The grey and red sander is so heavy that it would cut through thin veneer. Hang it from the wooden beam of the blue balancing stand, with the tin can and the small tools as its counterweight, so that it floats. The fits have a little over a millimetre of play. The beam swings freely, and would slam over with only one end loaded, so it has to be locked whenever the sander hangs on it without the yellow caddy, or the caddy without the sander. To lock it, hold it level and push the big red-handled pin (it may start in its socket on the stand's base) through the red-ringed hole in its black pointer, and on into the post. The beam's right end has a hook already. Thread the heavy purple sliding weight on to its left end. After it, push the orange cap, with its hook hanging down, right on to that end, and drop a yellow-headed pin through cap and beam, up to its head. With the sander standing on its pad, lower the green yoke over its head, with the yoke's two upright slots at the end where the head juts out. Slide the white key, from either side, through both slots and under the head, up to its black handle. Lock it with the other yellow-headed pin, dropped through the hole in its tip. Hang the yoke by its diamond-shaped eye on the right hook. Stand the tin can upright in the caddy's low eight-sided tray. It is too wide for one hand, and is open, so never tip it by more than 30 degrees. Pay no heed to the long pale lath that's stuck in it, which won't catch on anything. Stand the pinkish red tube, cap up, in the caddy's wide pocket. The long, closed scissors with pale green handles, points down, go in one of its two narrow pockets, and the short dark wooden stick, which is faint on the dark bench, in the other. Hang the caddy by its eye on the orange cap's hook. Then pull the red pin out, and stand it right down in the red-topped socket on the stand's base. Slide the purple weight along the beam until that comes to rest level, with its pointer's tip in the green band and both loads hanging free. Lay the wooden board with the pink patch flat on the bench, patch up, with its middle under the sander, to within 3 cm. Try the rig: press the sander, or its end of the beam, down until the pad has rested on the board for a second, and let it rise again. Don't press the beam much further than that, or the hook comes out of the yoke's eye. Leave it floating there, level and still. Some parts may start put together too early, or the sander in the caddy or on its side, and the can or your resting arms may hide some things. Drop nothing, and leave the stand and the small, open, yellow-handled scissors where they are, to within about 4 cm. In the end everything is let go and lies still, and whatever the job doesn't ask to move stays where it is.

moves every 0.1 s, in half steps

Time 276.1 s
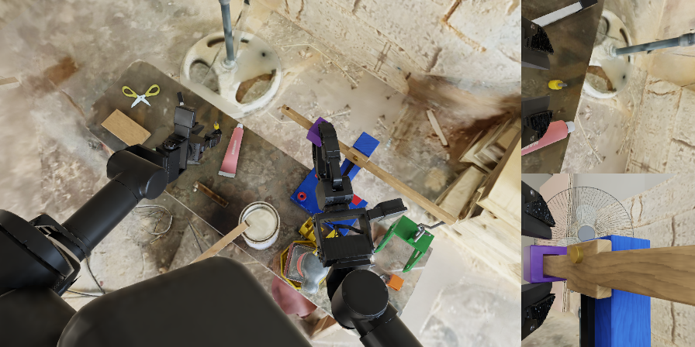C569 R532661339489498599498600502049e572639200 L460731378525564572595500468032e409647265

R499506498499500498507
R497510499
R496510497
R496510497
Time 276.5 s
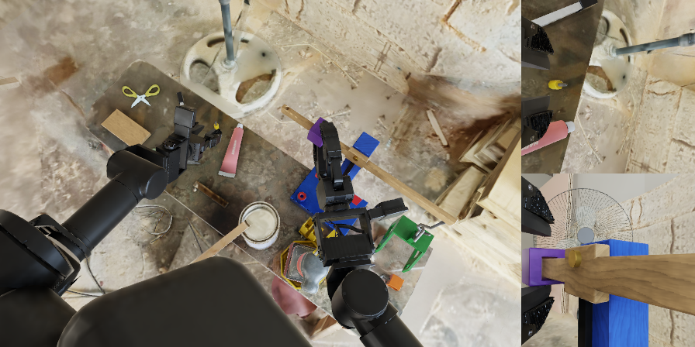C569 R532660339489497599499600502056e573639199 L460731378525564572595500468032e409647265

R496512497
R500512480
R502512462
R503518441495500498500
R505524429494500496500
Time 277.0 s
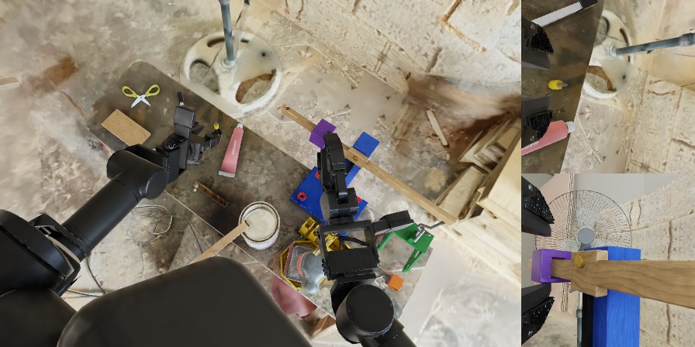C569 R534660331490498599501600502056e575638194 L460731378525564572595500468032e409647265

R500524449492498497500
R509540458487498491500
R522554457484498481500
R524558458484500481500
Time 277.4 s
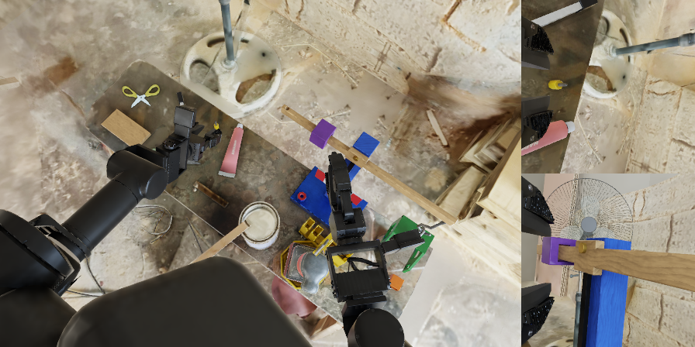C569 R538666323490505599510599496056e579635186 L460731378525564572595500468032e409647265

R523556459483500482500e511492466
R524558453481500478500e512490464
R527560454482500480500
R525560455482500480500
